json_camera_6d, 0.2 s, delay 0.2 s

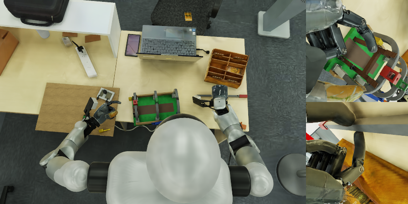R 369 -37 1402, 31 12 94, -7 -99 15, 10, tips 29 115 122, 18 132 131, 2 107 74, -19 110 78, -39 109 74. L -180 31 1220, 97 2 -25, -20 65 -74, 53, tips 55 -102 120, 62 -162 129, 28 -105 67, 7 -114 72, -12 -119 68. Camera 1323, 0 -33 -94
{"right": {"position": [0.369, -0.037, 1.402], "rotation": [-0.947, 0.110, 0.301, -0.066, -0.986, 0.150], "gripper": 0.010, "thumb": [0.029, 0.115, 0.122], "index": [0.018, 0.132, 0.131], "middle": [0.002, 0.107, 0.074], "ring": [-0.019, 0.110, 0.078], "little": [-0.039, 0.109, 0.074]}, "left": {"position": [-0.180, 0.031, 1.220], "rotation": [-0.144, -0.763, -0.630, -0.202, 0.646, -0.737], "gripper": 0.053, "thumb": [0.055, -0.102, 0.120], "index": [0.062, -0.162, 0.129], "middle": [0.028, -0.105, 0.067], "ring": [0.007, -0.114, 0.072], "little": [-0.012, -0.119, 0.068]}}

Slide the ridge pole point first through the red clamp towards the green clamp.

{"right": {"position": [0.383, -0.039, 1.356], "rotation": [-0.960, 0.098, 0.263, -0.062, -0.988, 0.143], "gripper": 0.000, "thumb": [0.029, 0.115, 0.122], "index": [0.018, 0.132, 0.131], "middle": [0.002, 0.107, 0.074], "ring": [-0.019, 0.110, 0.078], "little": [-0.039, 0.109, 0.074]}, "left": {"position": [-0.163, 0.031, 1.205], "rotation": [-0.099, -0.735, -0.670, -0.173, 0.676, -0.716], "gripper": 0.026, "thumb": [0.055, -0.111, 0.115], "index": [0.058, -0.148, 0.129], "middle": [0.028, -0.105, 0.067], "ring": [0.007, -0.114, 0.072], "little": [-0.012, -0.119, 0.068]}}
